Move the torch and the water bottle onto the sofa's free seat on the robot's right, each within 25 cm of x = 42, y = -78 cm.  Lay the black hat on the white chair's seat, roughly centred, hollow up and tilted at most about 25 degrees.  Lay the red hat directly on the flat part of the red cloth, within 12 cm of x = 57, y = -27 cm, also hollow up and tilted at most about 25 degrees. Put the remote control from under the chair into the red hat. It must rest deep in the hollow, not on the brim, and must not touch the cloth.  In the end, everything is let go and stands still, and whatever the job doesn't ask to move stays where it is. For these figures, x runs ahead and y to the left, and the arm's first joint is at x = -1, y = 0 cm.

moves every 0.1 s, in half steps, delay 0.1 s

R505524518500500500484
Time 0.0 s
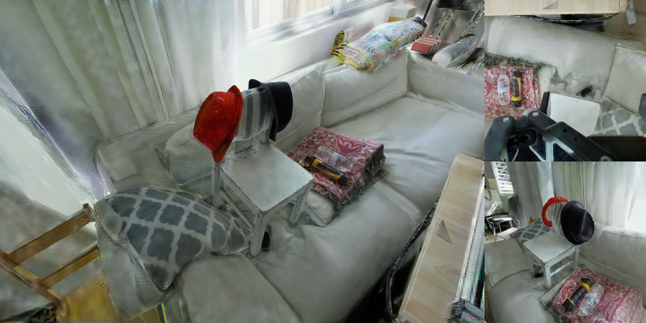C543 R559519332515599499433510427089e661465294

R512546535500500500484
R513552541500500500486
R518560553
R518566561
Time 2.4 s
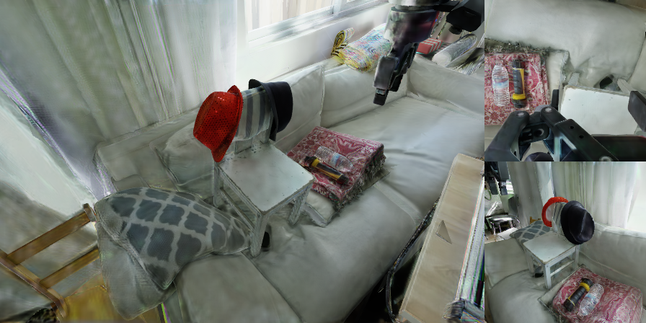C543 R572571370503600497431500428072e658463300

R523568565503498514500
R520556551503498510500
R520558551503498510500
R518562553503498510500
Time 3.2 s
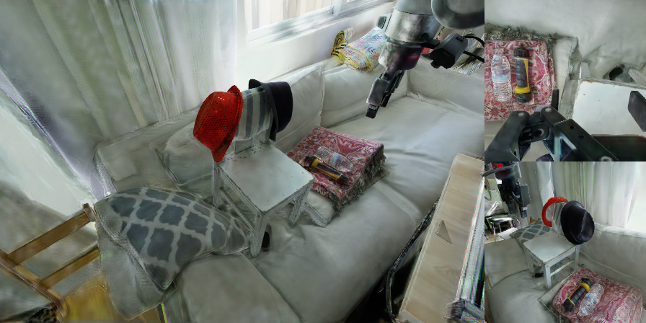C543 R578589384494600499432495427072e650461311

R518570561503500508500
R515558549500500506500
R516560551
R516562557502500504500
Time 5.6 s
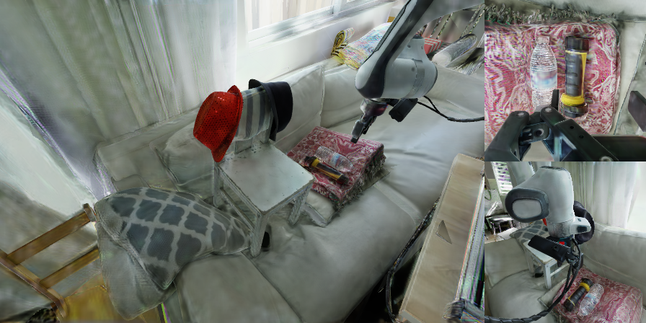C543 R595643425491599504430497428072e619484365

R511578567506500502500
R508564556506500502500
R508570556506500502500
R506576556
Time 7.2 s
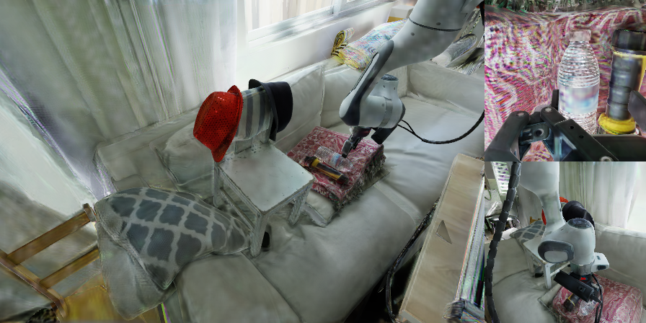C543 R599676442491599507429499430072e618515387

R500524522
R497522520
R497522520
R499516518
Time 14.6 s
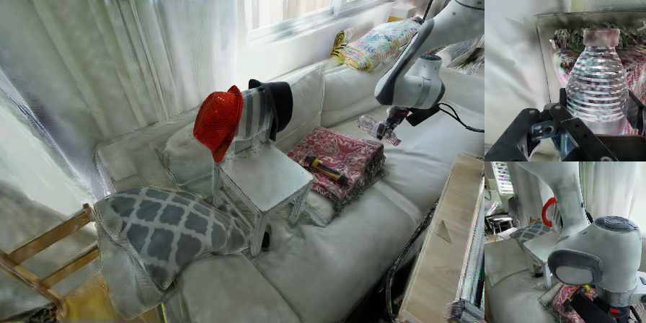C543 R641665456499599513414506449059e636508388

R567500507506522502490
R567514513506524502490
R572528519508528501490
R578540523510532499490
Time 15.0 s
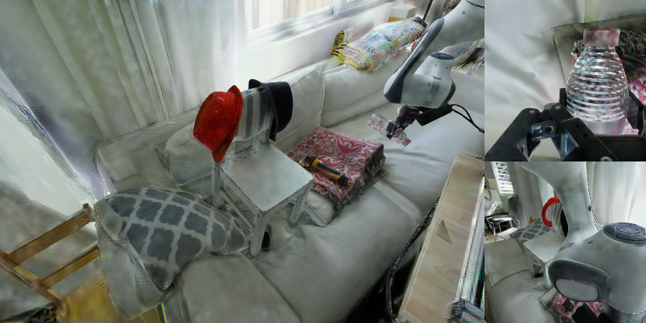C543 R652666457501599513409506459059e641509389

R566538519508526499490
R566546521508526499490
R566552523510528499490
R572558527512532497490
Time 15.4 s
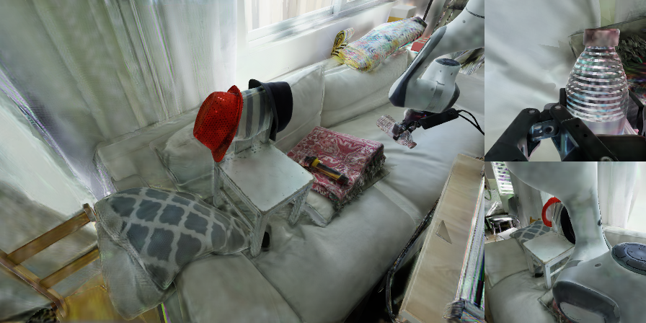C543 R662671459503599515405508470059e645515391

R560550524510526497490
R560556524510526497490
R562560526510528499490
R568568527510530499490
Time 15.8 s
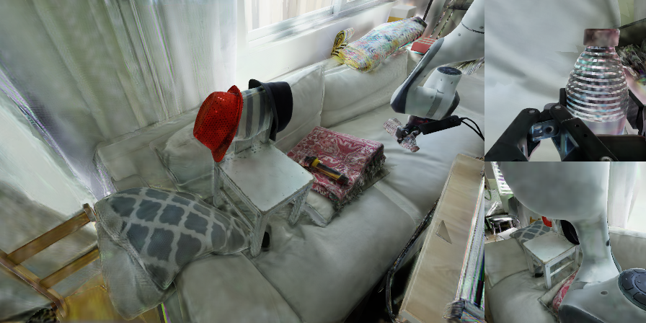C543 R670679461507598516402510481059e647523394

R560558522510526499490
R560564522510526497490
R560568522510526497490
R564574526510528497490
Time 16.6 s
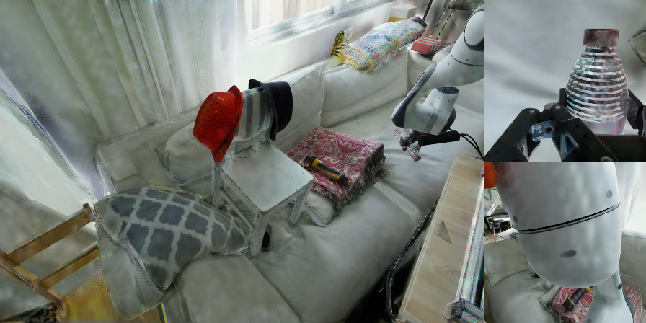C543 R685697465513597519401513502059e650544396

R545570515506518502490
R537568513506516502490
R531562512506514504490
R529556512504512504490
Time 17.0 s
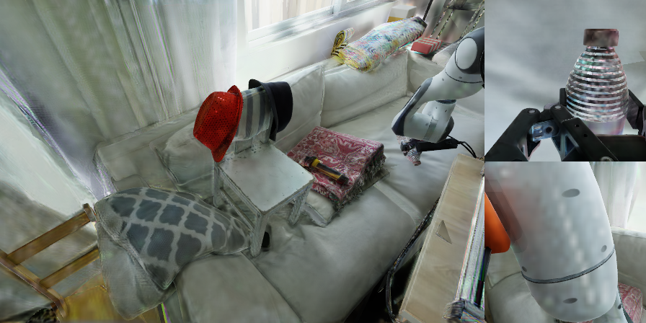C543 R691706467516597520401515508059e651556395

R527548510504512504490
R527542508504510504490
R522536504502510504490
R520534503502508504490
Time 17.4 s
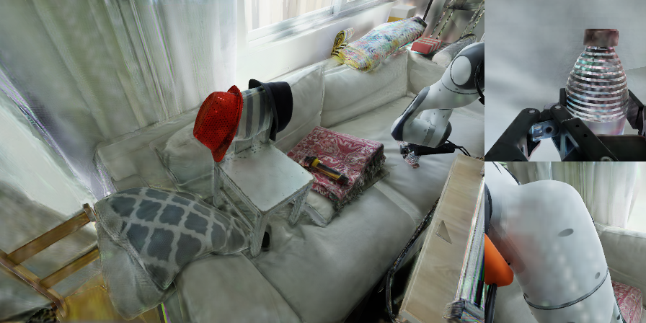C543 R693712469517596520402515511059e652564393

R518530501502508504490
R518528501502508504490
R518528499502508504490
R518524499502508504490
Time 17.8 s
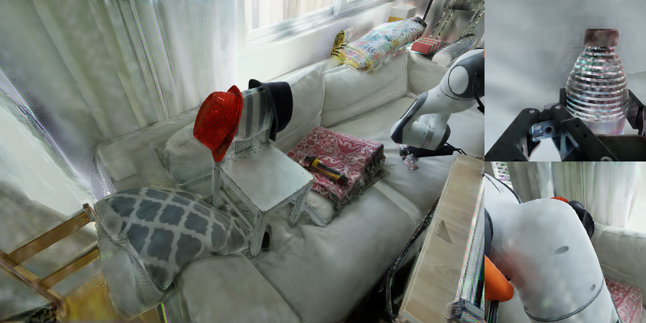C543 R694715469517596520402515511059e652568391

R516518497502508504490
R516514497502506504490e524514492
R516510495502506504490e524508494
R516508495500506504490
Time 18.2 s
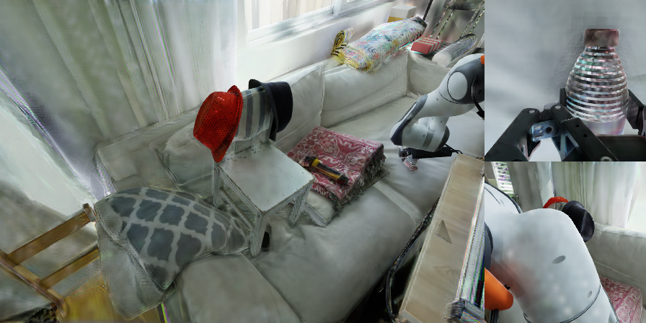C543 R694717470517596521402515512059e652571390

R514508493502506506490
R514508493500506506490
R512508493500504504490
R510506493
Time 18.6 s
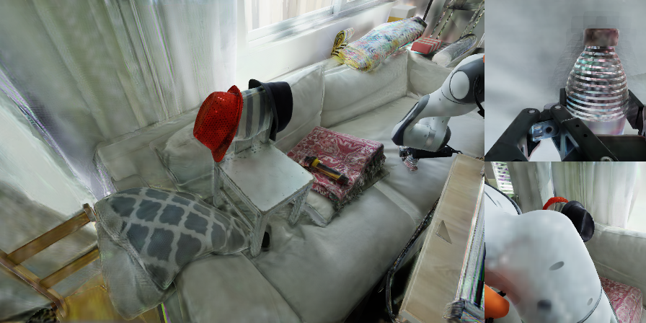C543 R695717470516596521402514513059e654571390

R506506494
R502506494
R500506494
R500506494
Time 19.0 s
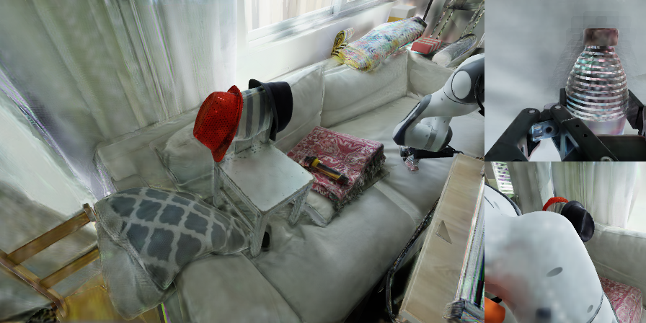C543 R696717470516596521402513514059e655571390

R500504494
R500504494500500500524
R500504494500500500524
R500502494500500500524
R500500496500500500518
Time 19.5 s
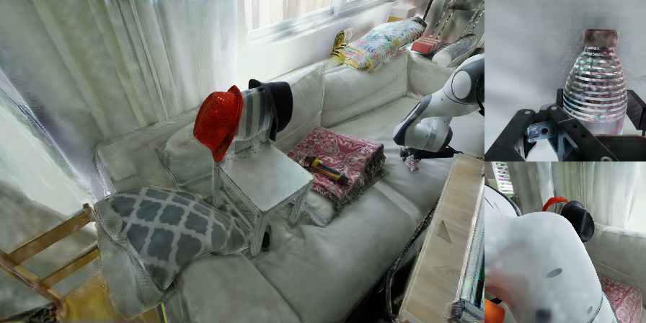C543 R696718469516597521402513515069e655571390

R494476496500498500509
R488452495
R477430482498494498500
R468412468496488496500
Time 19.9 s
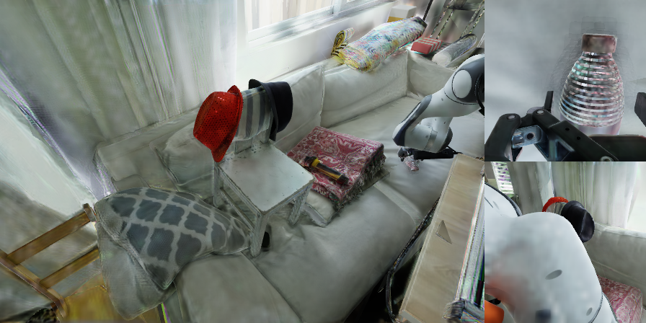C543 R696717469516597521402513515083e655569390

R446396444489478493500
R424386423485470491500
R414392412481466487500
R411402408481464487500
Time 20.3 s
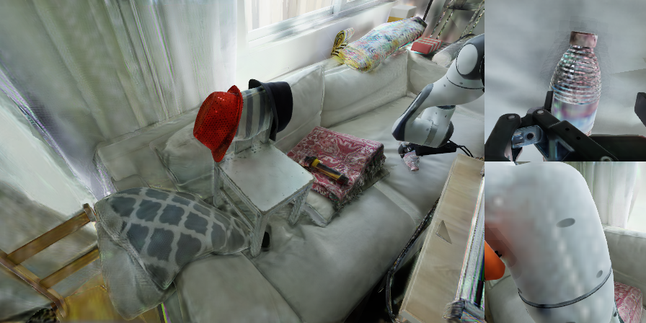C543 R689708465516597520401515505083e652557394

R421412409481466487500
R432420411483468487500
R440422414485470487500
R440422418487470487500
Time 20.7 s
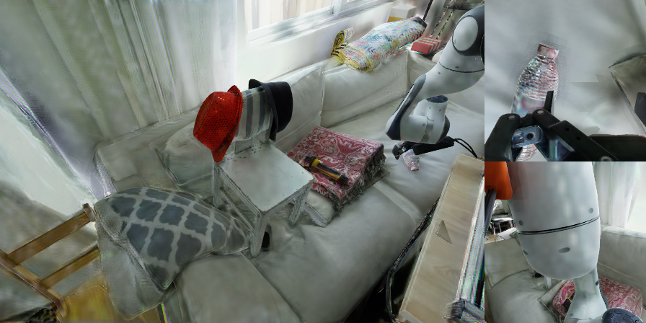C543 R675700456516597515403518487083e643543396

R459434437489478491500
R458434441491480493500
R454432443494480494500
R446428440494480496500
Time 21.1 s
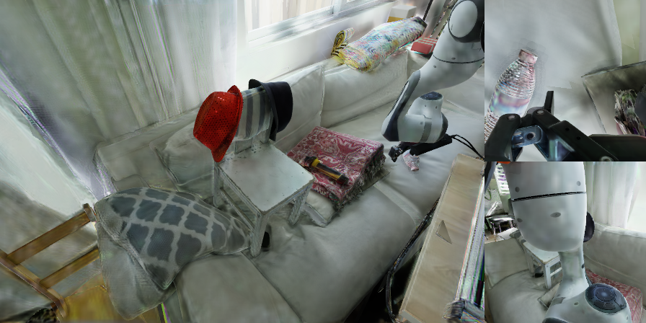C543 R666694449517598512405519475083e636535395

R456438449494484496500
R448438451496486500500
R441436454496488504500
R430434451498488506500
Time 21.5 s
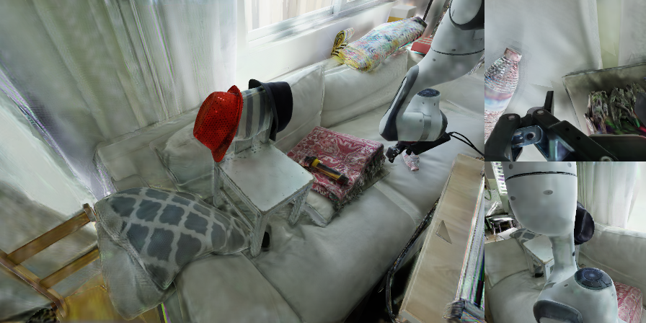C543 R658689443515598511407518468083e632528394

R449440459498492504500
R443442464498490504500
R438444468498488506500
R424444467497484508500
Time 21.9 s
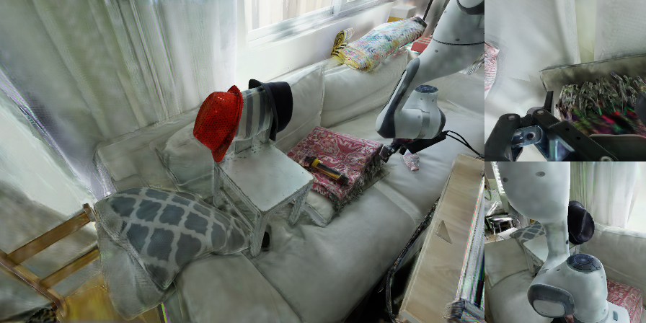C543 R648685440510599510408513464083e631522392

R442450472498488506500
R440450472496486506500
R436452474496484506500
R424452473495482508500
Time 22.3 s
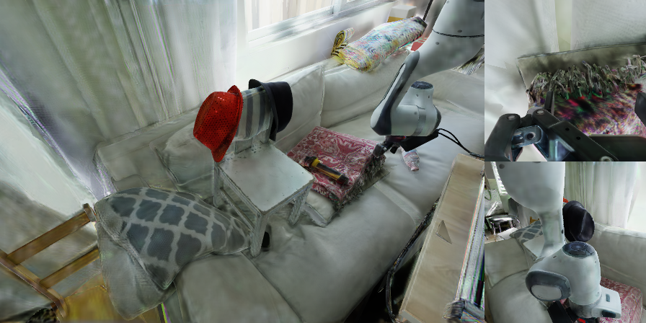C543 R636681438505599510409508459083e630517391

R442458474494486506500
R440458474494484506500
R436458476494482506500
R424458475493480509500
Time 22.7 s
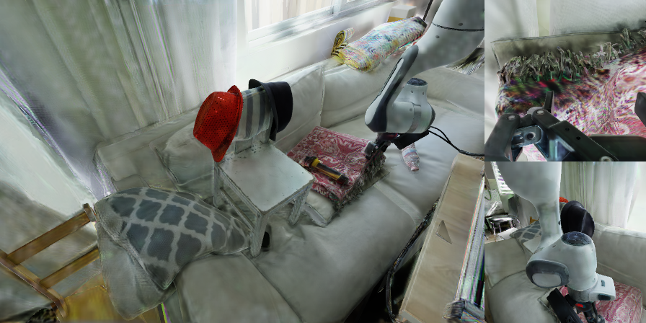C543 R625678438499600510412504452083e629514390

R442462476494484506500
R440464478494484506500
R434466479492482507500
R422468479493480509500
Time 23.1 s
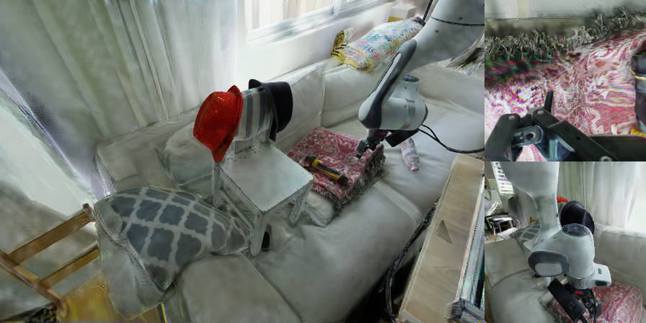C543 R614675437493599508416499446083e628512389

R443470482494484506500e501472488
R439480486494484506500e502484494
R435490486492484507500
R423496487493484509500
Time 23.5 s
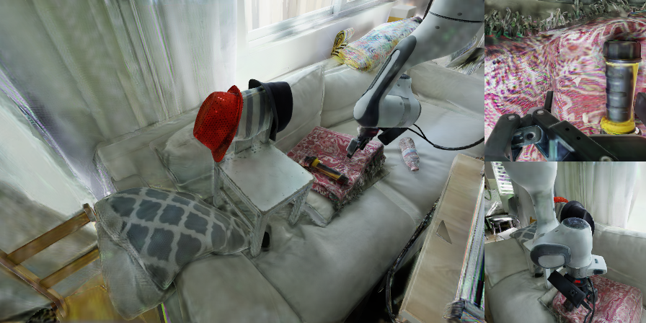C543 R602673436488599505422494438083e628511388

R441498492494490506500
R445516494494492506500
R453532493494492504500
R455542493494492504500
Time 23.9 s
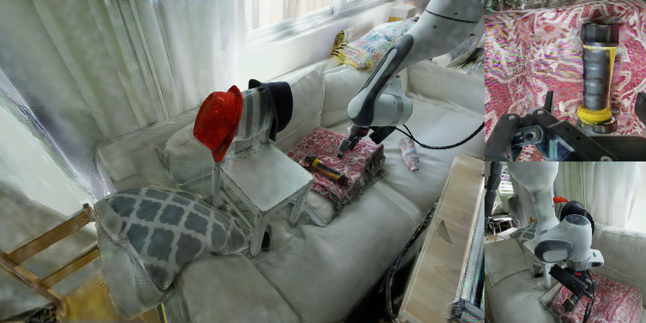C543 R592673436483599503427490433083e627512388

R459542493496492504500
R474532494496494502500
R482528495
R490526497
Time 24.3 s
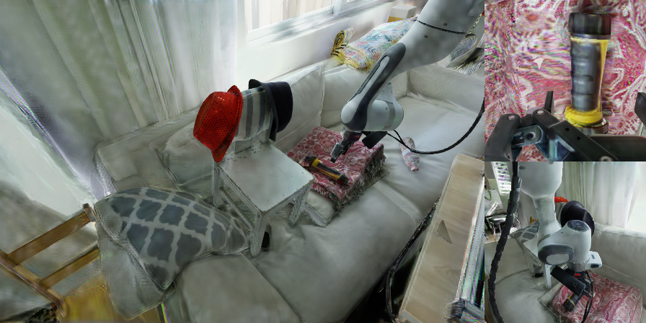C543 R586678436481598501429487431083e626517390

R492526497
R492524495
R491524493
R491522493
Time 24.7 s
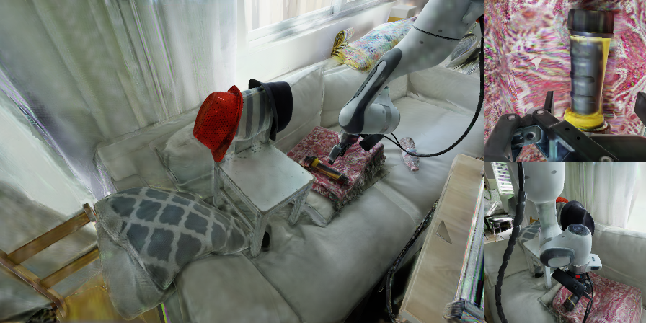C543 R585681436480598501429486431083e626521391

R491522493
R491518493500494498500
R493512492
R498508494
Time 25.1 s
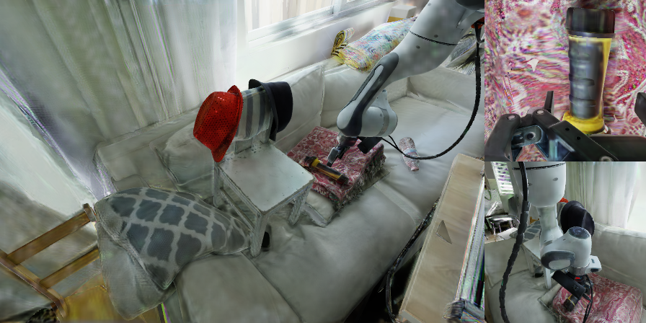C543 R584684436480598500429485431083e625524392

R500504494
R500502494
R500502494
R502500496
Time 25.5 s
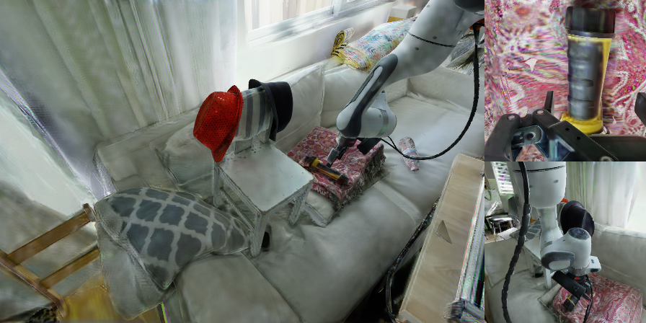C543 R583685436480598500430485430083e625524392

R504500498
R506500498
R506500500
R504498500
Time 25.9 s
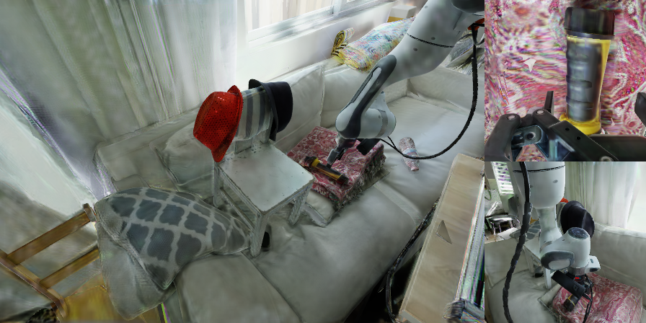C543 R583685435481598500431486429083e624524391

hold
hold
hold
hold
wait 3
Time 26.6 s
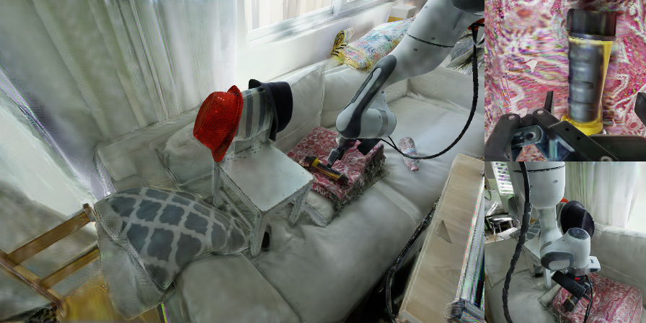C543 R583685435481598500430487429083e624524391

hold
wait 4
R496520498
R492542499500502502500
R492544499
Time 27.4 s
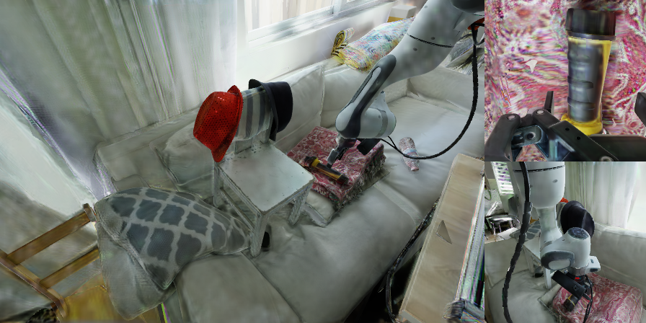C543 R583685435481598500430486430083e624525391

R488556503
R487560509
R485560511504504502500
R485554513504504502500
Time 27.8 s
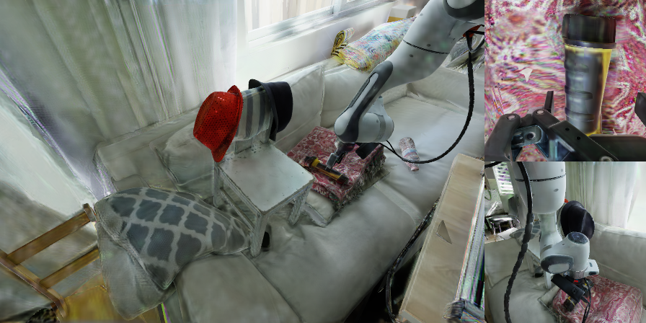C543 R583690434481598499430485430083e623529392

R487548513506504502500
R489544515506504502500
R491540517506504502500
R493540517506504502500
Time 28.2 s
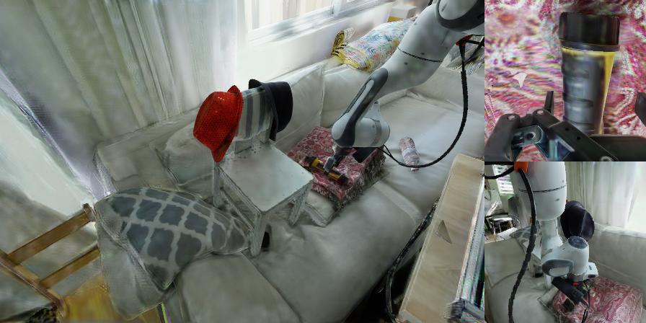C543 R581695433481598498430485430083e622533392

R493540515506504502500
R493538515506504502500
R495534512506504502500
R495528512506504502500
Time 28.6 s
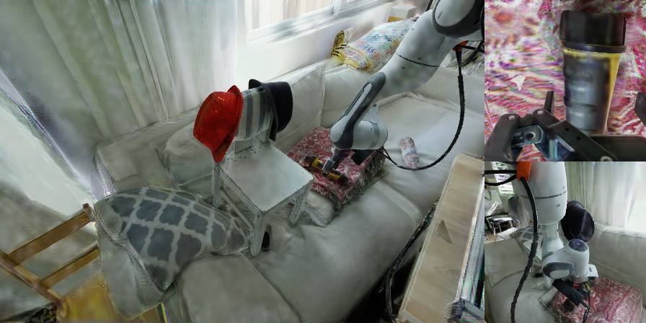C543 R581698434480598498429485431083e622536393

R495522512506504502500
R497518512506504502500
R497518512506504502500
R497516508506504502500
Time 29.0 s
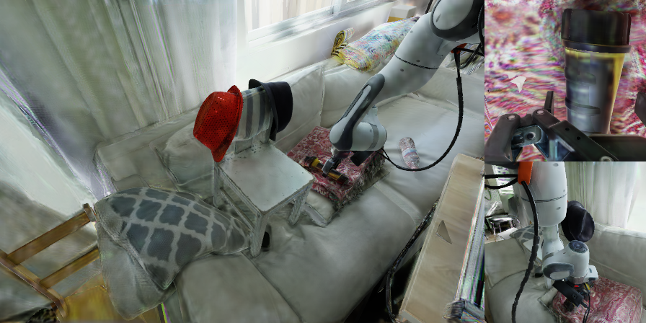C543 R581699434480598499429485431083e622538393

R496512506
R496508502
hold
hold
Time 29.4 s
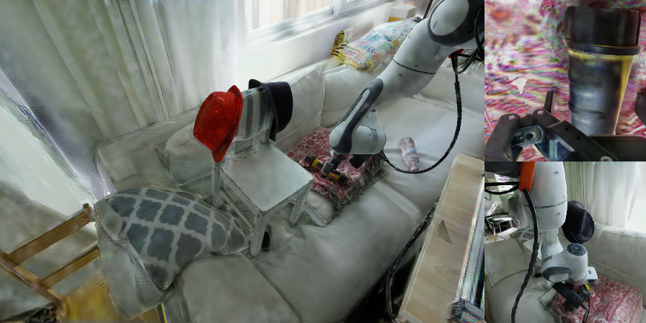C543 R580701435480598502429486431083e622540393

R500496502
R500496500
R502496498
R502496498
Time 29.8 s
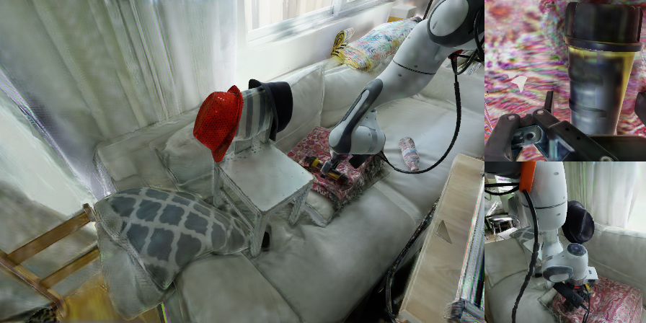C543 R580701436479598502428486432083e622540393

R502496498
R502496498
R502496498
R502496498
R502496498
R502496498
R502496498
R502496498
R502496496
R502498496
R502498496
R502498496498498500460
R502498498498498500460
R502500498500498500460
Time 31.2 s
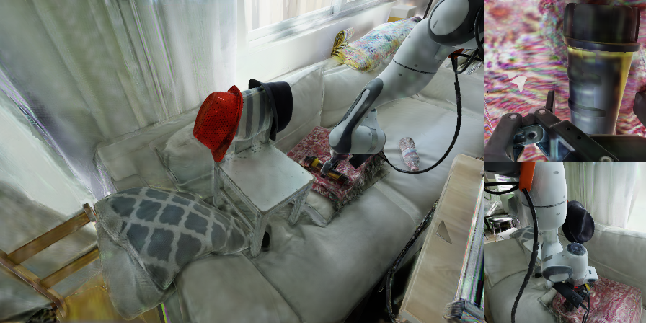C543 R580701435479598502428486432076e622540393

R502500500500498500460
R500500498500498500460
R500500498500498500460
R500500498500498500460
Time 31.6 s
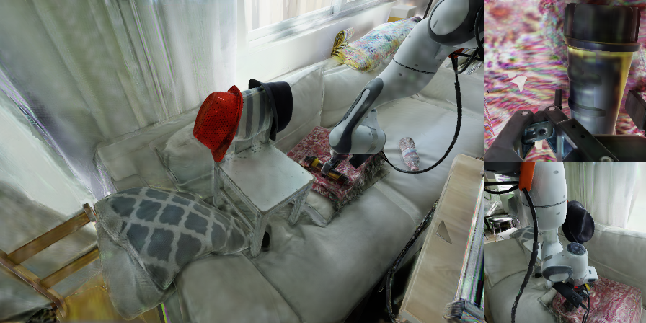C543 R580701435479598502428486432067e622540393

R500500500
R500500500
R500500498
R500500498
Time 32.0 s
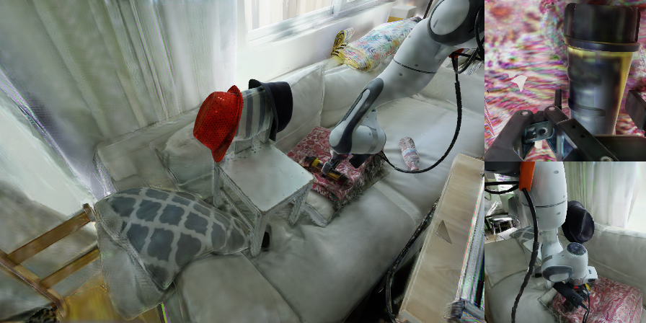C543 R580701435479598502429486431067e622540393

R500500500
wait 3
R504476500
R506450502
R515424507500502498490
R523404516500504498490
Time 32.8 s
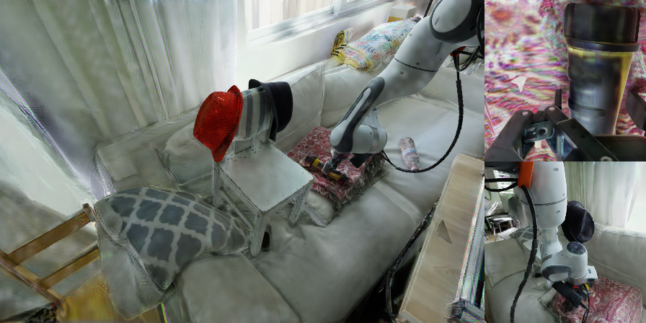C543 R581699435480598502429486431067e622537393

R546386527500510496490
R571374535500514494490
R597378545501520492490
R616384550501522490490
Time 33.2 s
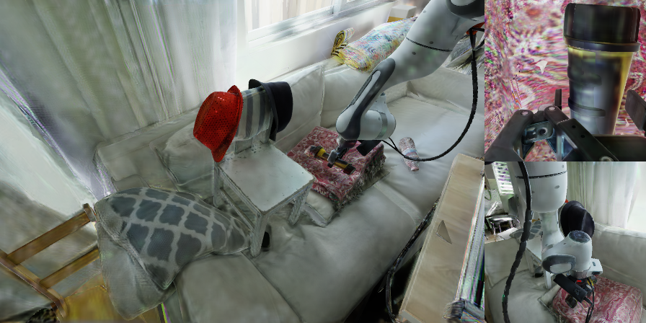C543 R587685439482598503427488433067e625525392

R610406546501522492490
R597426541501522492490
R583442538502522494490
R554458530502518496490
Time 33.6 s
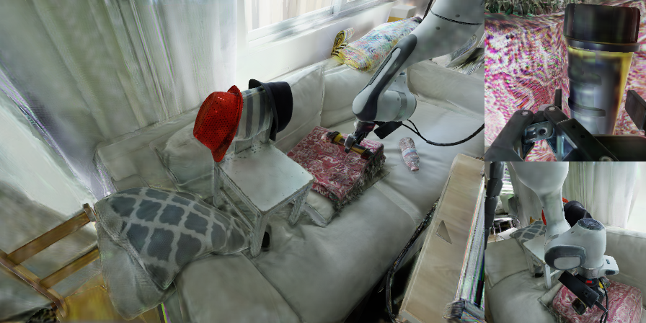C543 R605673446487599505421493439067e631513390

R553464534502518496490
R557466540504518496490
R568464549504520496490
R555468544504516498490
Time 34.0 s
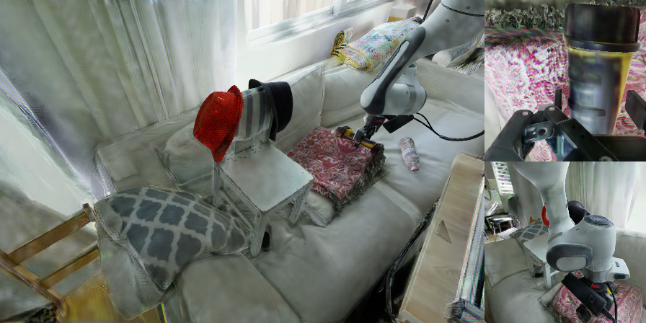C543 R615670449491599506417496444067e633510389

R559470548504518498490
R562472552504518498490
R570474557504520496490
R554478554504518498490
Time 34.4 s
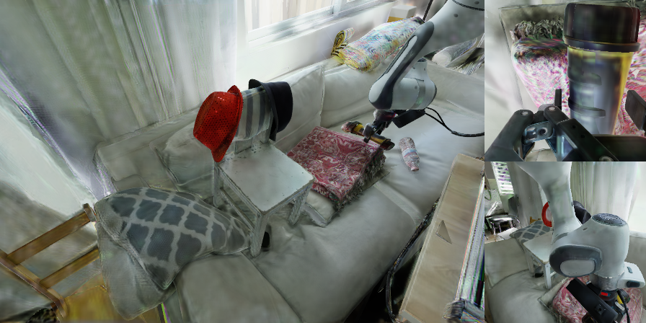C543 R627667453495600507414499449067e636508388

R556482558506520498490
R558488562506522500490
R567492566506524500490
R554496560506522500490
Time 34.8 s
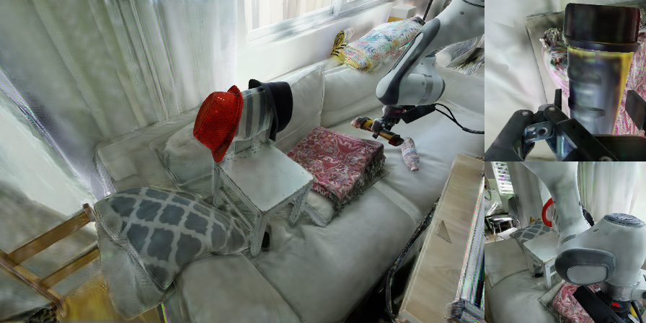C543 R637665457498600509410502456067e638508388

R557508564508524499490
R559520566508526499490
R565530570508528499490
R552530563508524501490
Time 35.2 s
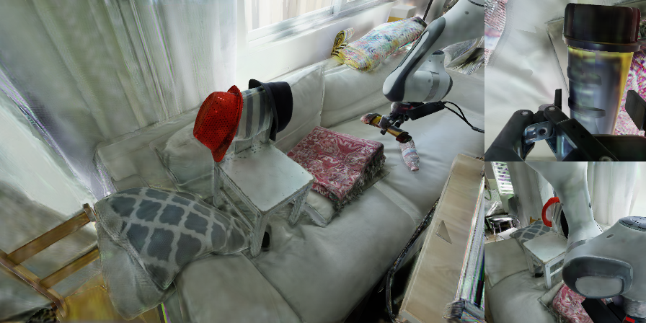C543 R648665462501599510406504465067e641510389

R552542563510526501490
R550554563510528503490
R555564568512532503490
R543556563512526503490
